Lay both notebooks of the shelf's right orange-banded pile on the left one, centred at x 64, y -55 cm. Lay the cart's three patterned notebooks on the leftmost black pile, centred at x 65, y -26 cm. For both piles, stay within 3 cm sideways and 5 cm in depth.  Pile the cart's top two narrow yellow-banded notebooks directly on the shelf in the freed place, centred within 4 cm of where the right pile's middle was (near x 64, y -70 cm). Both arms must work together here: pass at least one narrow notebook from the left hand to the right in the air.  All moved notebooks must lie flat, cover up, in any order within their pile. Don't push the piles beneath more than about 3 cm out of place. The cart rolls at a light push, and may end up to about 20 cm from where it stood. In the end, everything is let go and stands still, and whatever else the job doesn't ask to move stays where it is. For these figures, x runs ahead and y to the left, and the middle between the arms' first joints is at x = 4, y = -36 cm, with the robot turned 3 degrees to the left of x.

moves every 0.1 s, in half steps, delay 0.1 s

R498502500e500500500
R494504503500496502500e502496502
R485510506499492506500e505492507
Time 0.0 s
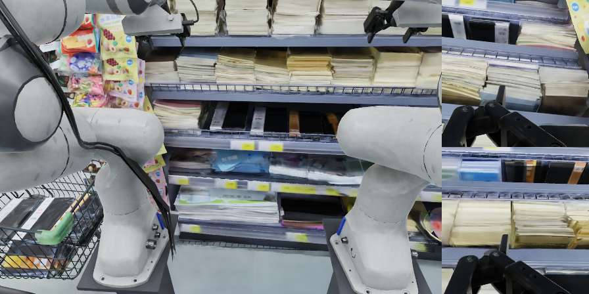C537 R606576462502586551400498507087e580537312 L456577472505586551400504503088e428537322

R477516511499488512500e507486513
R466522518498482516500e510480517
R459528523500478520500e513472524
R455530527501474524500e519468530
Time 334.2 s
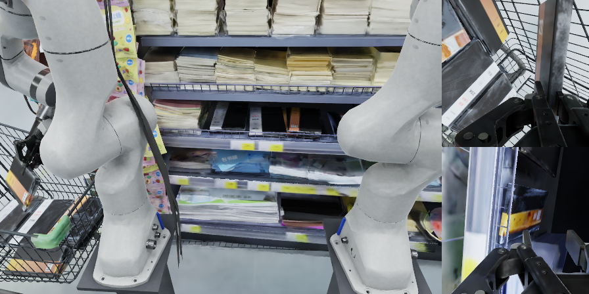C537 R612652479491550586495413550044e594511389 L344649422450571451451430448013e423511395

L561432515484542518490
L569442512484540520490
L567452510484536520490
L573464509485534522490
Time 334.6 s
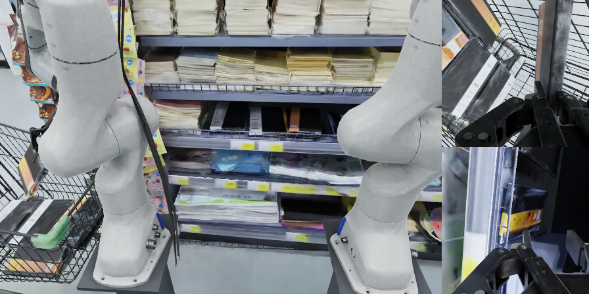C537 R612652479491550586495413550044e594511389 L354642427438564456449424461013e434510389

L580474507489530523490
L588482506489528525490
L564484502492522519490
L564488504491522521490
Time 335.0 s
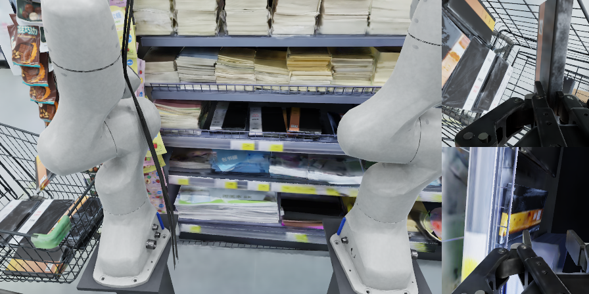C537 R612652479491550586495413550044e594511389 L367641429427556462451417472013e441510386

L566490504493520521490
L580492507491522523490
L566494506494520519490
L568498508492520519490
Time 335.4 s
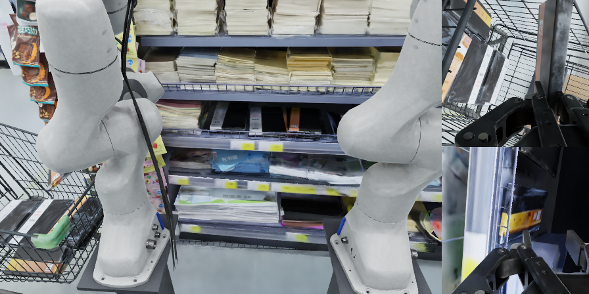C537 R612652479491550586495413550044e594511389 L378641431419548467456413479013e445510385

L571502508491520521490
L581506512489522523490
L567506512492518519490
L572508519492520517490
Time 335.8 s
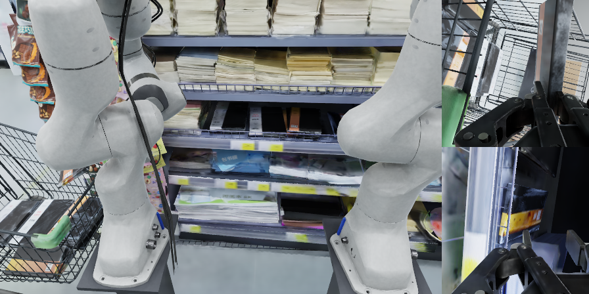C537 R612652479491550586495413550044e594511389 L389641432412539474463408485013e445511389

L578506519490520517490
L590506523490522519490
L572506519492518515490
R489498493508492503500 L578508519492520513490
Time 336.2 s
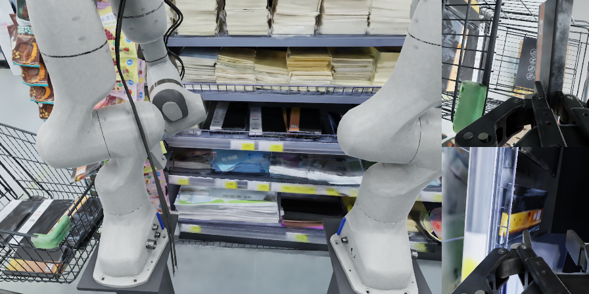C537 R612652479491550586495413550044e594511389 L398641433407532481469405490013e444511397

R477498487516484504500 L580506518492522513490
R470500480522482505500 L586502518494526513490
R469504474521480507500 L595496517495532511490e510526570
R467508470523478507500 L601492518497536510490
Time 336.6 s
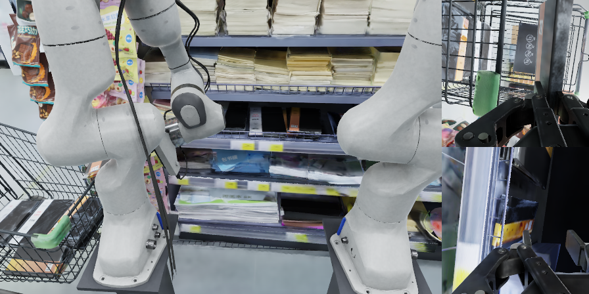C537 R607650478483542589493409542044e595512389 L411642436404525492475403496013e442514409

R471510474520478504500 L589490517497534508490
R471512472518476504500 L589484517499538508490
R467512472518474504500 L589480517501540506490
R473512477516476504500 L579480515501536506490
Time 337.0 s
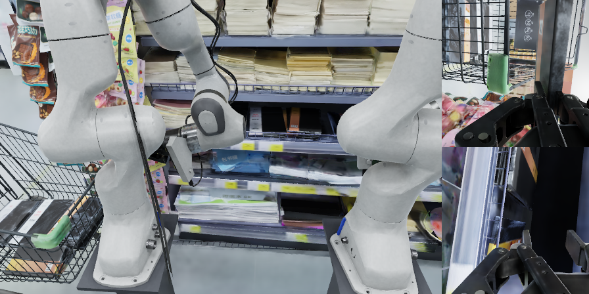C537 R600649474470531590492405530044e599513394 L425641437403523509477403502013e446517414

R469514474514474504500 L585478514502540504490
R467514472514470504500 L589478517501542506490
R473514477512472503500 L579480515502538504490
R475512477510470503500 L585480516501540506490
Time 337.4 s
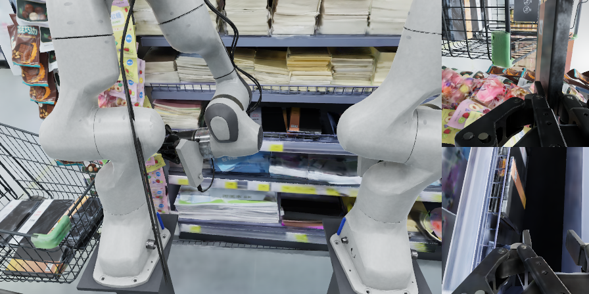C537 R592648470455522587492402520044e602516400 L437639438406522527479402505013e450517414

R473514477510468503500 L588480521502542504490
R476514479508472503500 L582480522502538504490
R475514477508470503500 L588480525502542504490
R471512472508468503500 L593480527501544506490
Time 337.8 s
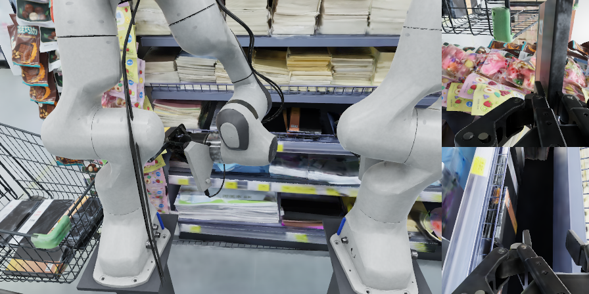C537 R585647465441516579492401514044e605518404 L449637439412521543481402508013e454518413

R475512475506470503500 L586480526501542506490
R473512473506468503500 L592482523499544506490
R469510470506464503500 L596482523499546508490
R475510475504468500500 L586482524499542508490
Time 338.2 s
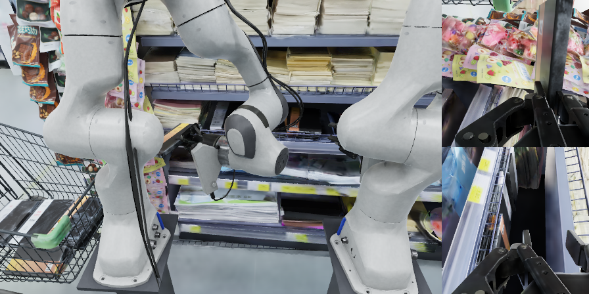C537 R578645460429511569493401509044e607520408 L461636440422520560483402510013e458519412

R469510472504464502500 L592484523499546508490
R460508467504460502500e492524549 L598486522501550508490
R469510476502468502500 L576488519501540508490
R465514474500464504500 L579494515501544508490
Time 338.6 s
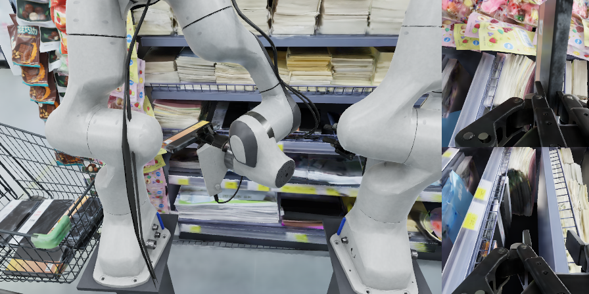C537 R572643455418507556495400505044e607521410 L473635442436519574486402512013e461520412

R464514467497460506500 L581498514503548508490
R477514475498468504500 L565498514503540508490
R479516477495466505500 L561502509503540508490
R478514479495468507500 L555504511503540508490
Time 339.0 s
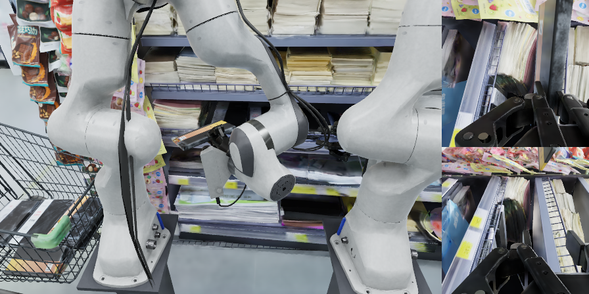C537 R566642449409504542497400503044e606523413 L483635442450517585488402513013e464521412

R476514479493466507500 L555504513503540508490
R485518488493474505500 L539502513503530508490
R487518492491478505500 L535500512505528509490
R491516495491480505500 L533500514505526509490
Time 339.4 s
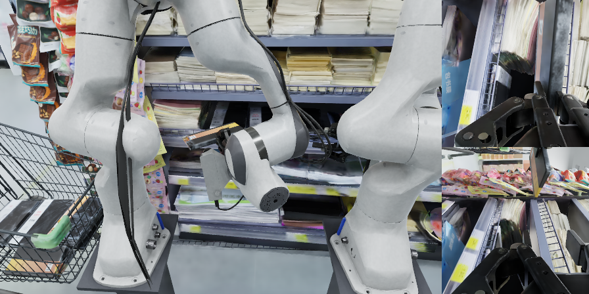C537 R562642445404501530500400503044e605524416 L490636442463517591490401514013e466522412

R491516495491480505500 L533498512505524507490
R493516495492482503500 L531498512503524506490
R492516497492482503500 L529498509503522506490
R492514497492482503500 L529498509503522506490
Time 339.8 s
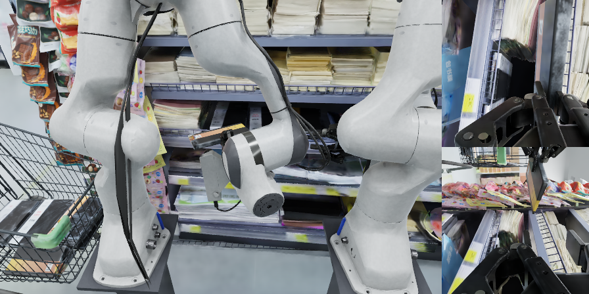C537 R560642443403499523502400504044e605526419 L493637442471516594492401514013e467523412

R492514497492482503500 L529500509503522508490
R494514501492486503500 L525498509503520508490
R498516504492490501500 L517498508503516508490
R501516506492492501500 L513496510503512508490
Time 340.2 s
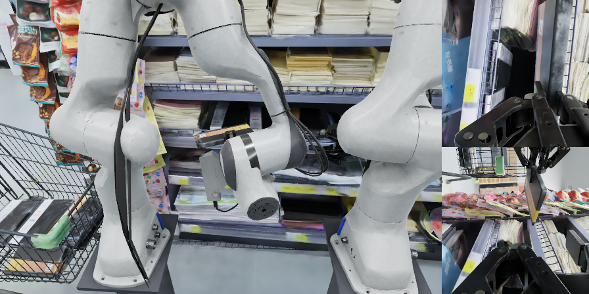C537 R559641441402498517503400505044e604526420 L496637442477515596492401514013e467523412

R503516508492494499500 L511496509503510508490
R505516509494494499500 L509496509503508506490
R505516511494494499500 L509496509503508506490
R503514508494494499500 L507496507503506506490
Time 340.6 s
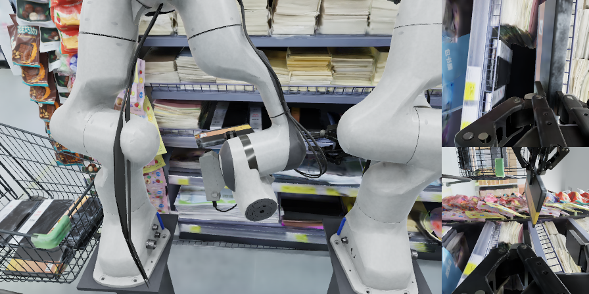C537 R558642441401497516504400506044e604527420 L496638443479515597493401514013e468523412

R504512504 L504496504502504504490
R502506502 L502498502
R504502500
R504498498
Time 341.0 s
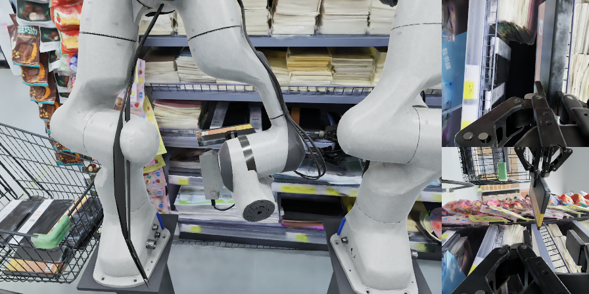C537 R558644442401498513503400508044e603529423 L497637443481513597496401513013e468523412

R504496498
R502496498
R500496500
R498496500
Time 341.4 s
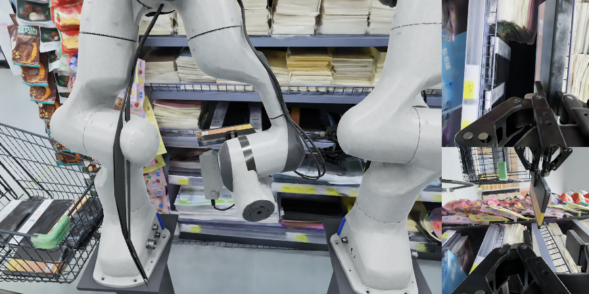C537 R559644442401498514503400509044e604529424 L497637443481513597496401513013e468523412

R498496500
R498496500
R498496500
R498496500
R498496500 L526504501502516500490
R498496500 L550508500502532500490
R498496498 L571514498504546500490
R498498498 L575522493504552502490
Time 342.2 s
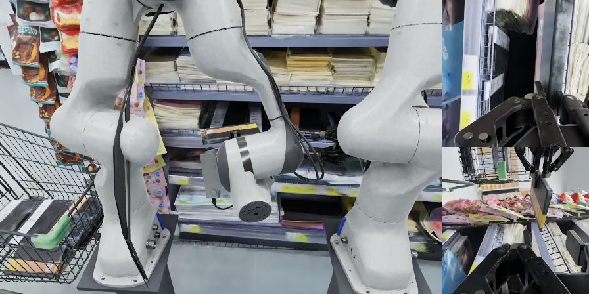C537 R559644442401498514503400509044e604529423 L502637444490512599497401512013e468523412

L574526491502552502490
L564528489502546504490
L553526492500538504490
L533522494500526504490
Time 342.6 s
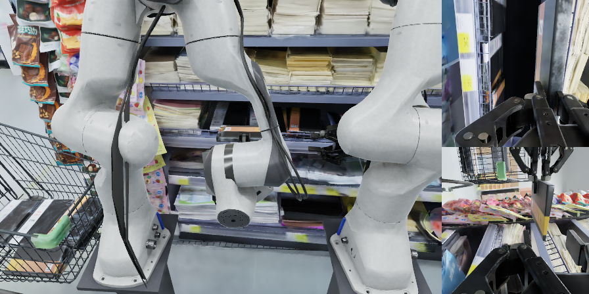C537 R559643442401498514503400508044e603529423 L512638444513509599499400509013e469524413

L529520493498522504490
L525520493498518504490
L525518493498518504490
L523518495498516504490
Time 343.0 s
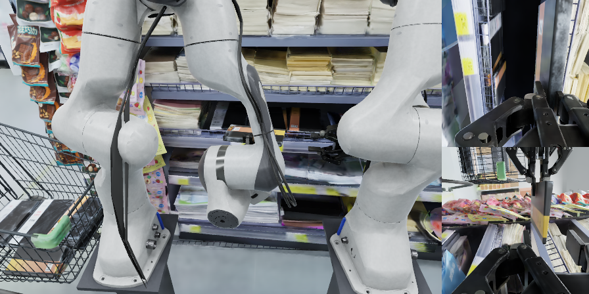C537 R559643442401498514504400508044e603529423 L517639444525508597501400508013e470524413

L521518494498516504490
L521518494498516504490
L521516494498516504490
L515516496498512504490
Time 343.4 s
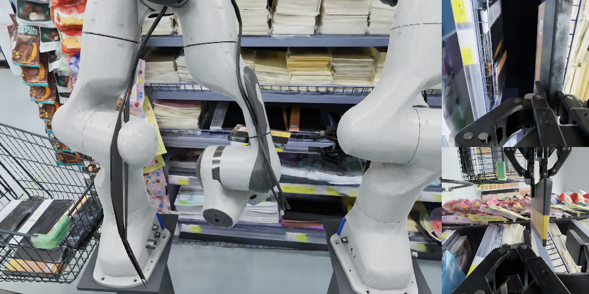C537 R559643442401498514503400508044e603529423 L521640443533507594501400507013e470525414

L509512495498508504490
L502512496
L502510496
L500510496
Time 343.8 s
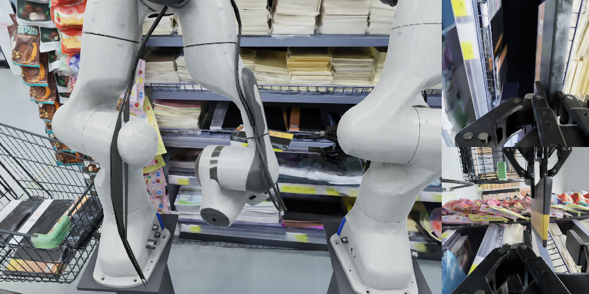C537 R559643442401498514503400508044e603529423 L523641443536507593502400507013e470525414

L500510496
L500506498
hold
hold
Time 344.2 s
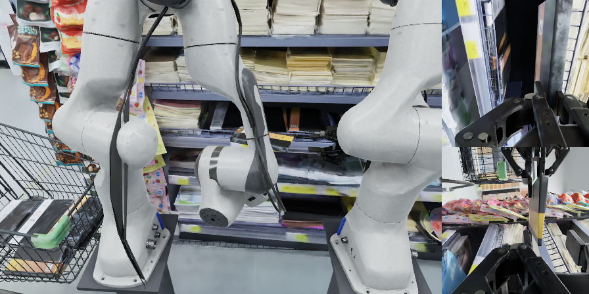C537 R559643442401498514503400508044e603529423 L523642443537509593503400508013e470525414

hold
L500496500
hold
hold
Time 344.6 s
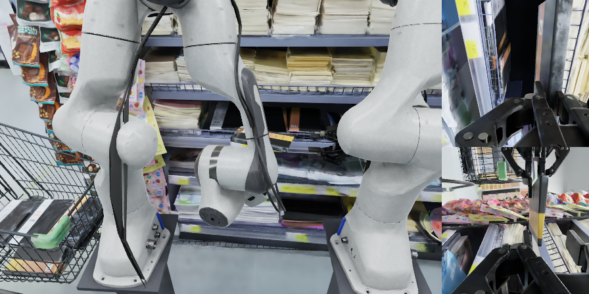C537 R559643442401498514503400508044e603529423 L523642443537509592503400508013e470524413

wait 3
R470500498
R444498497
R440498497
R429498502
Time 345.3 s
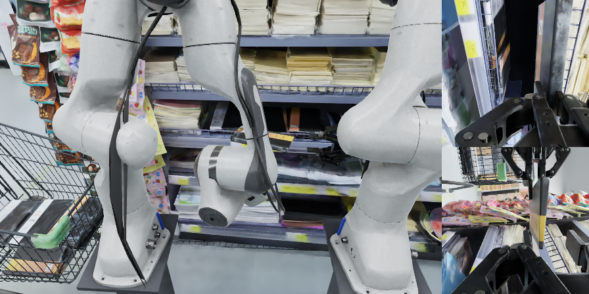C537 R557643441401498513504400509044e603528423 L523642443537509592504400508013e470524413

R431498506
R443498509
R448498510504504498500
R454498511504504498500
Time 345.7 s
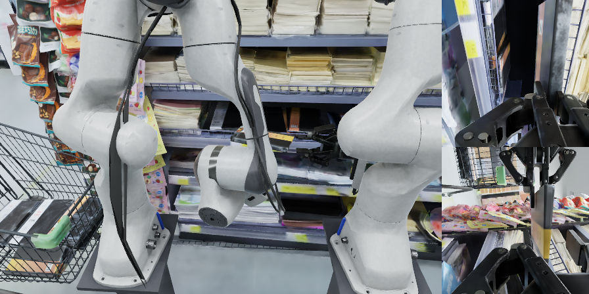C537 R549643441401497512504401510044e599528423 L523642443537509592504400508013e470524413

R460498511504506498500
R469498508504504498500
R471498509504504498500
R471500509504504498500
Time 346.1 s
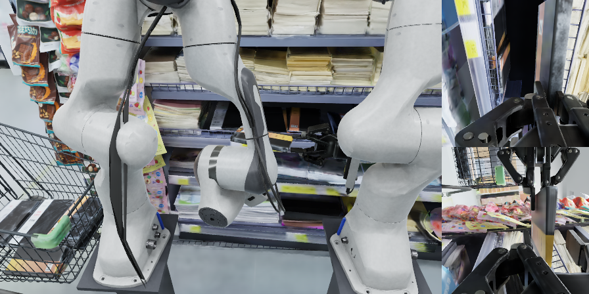C537 R545643442401497512504401510044e598527423 L523642443537509592504400508013e470524413

R469500508504504498500
R465500508
R467500508
R473500507504504498500
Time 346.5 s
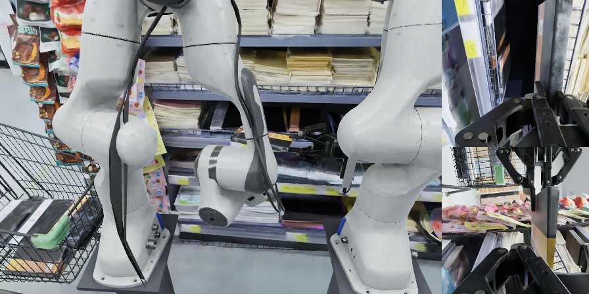C537 R542643442401497513504401510044e597527423 L523642443537509592504400508013e470524413

R479500506504504496500
R485500506504504496500
R485500506504504498500
R485498506
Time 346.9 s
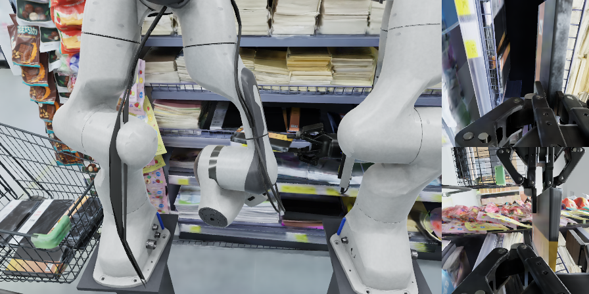C537 R541643442401497512504401510044e596527423 L523642443537509592504400508013e470524413

R488500503
R490500501
R496500502
hold
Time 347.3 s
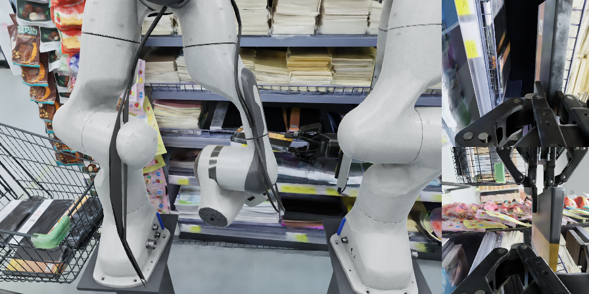C537 R539643443401498514504400508044e595526422 L523642443537509592504400508013e470524413

hold
R502500500500500500460
R502500500500500500460
R502500500500500500460
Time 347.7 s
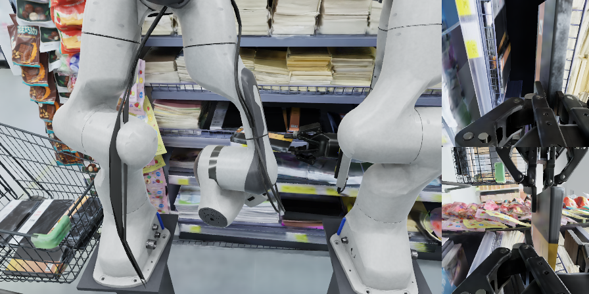C537 R539643443401498514503400508036e595526422 L523642443537509592504400508013e470524413

R502500500500500500468
R502500500500500500478
R502500500500500500487
R502498500500500500490
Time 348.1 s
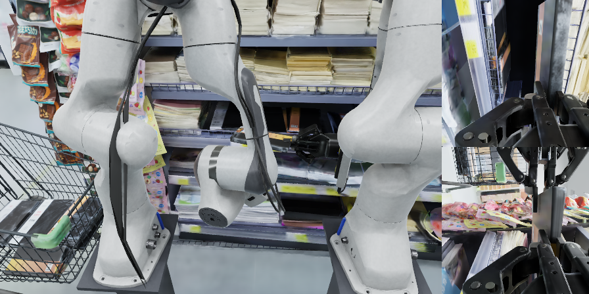C537 R539643443401498514503400508010e595526422 L523642443537509592504400508013e470524413

R502498500500500500490
R502498500500500500490
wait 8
L500500500500500500531
L500500500500500500531
L500500500500500500530
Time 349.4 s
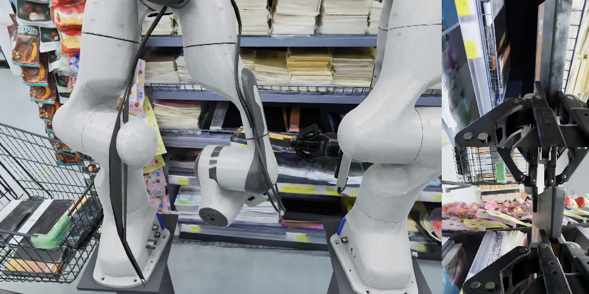C537 R539643443401498514503400508010e595526422 L523642443537509592503400508018e470524413

L500500500500500500521
L500500500500500500513
hold
hold
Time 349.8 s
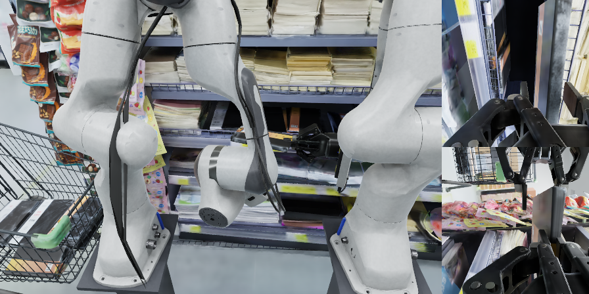C537 R539643443401498514503400507010e595526422 L523642443537509592503400508044e470524413

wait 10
L492498479
L483496456
L470496446500494500508
L460494443500492498508
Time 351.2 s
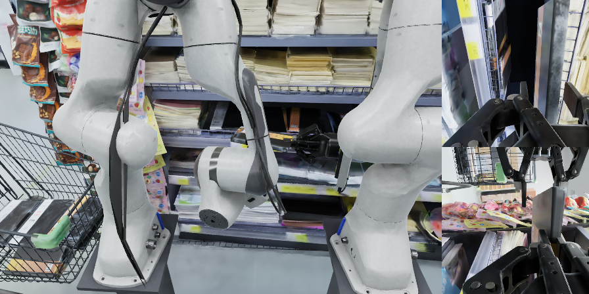C537 R539643443401498514503400508010e595526422 L521642441535509593504400509046e471525412

R529502508500502500490 L450496460500484498508
R559504513500504500490 L444498479500478498500
R578506519500506500490 L446500494500476500500
R591508531500516498490 L439502509498466500500
